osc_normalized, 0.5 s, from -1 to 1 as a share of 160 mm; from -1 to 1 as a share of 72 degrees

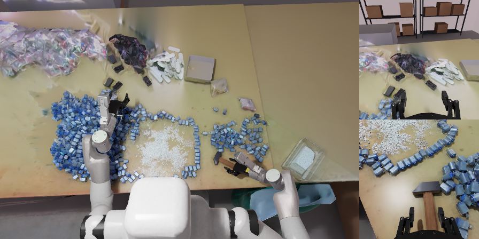R 267 -298 60, 42 60 -68, 82 -58 0, 46. L 566 233 264, 95 -14 -26, -14 -99 3, 70. Camera 22 -42 1291, 38 -1 -93, -3 -100 0

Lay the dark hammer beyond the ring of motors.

[0.088, -0.004, -0.198, -0.006, 0.001, 0.082, -0.29, 0.000, 0.000, 0.000, 0.000, 0.000, 0.000, -1.00]
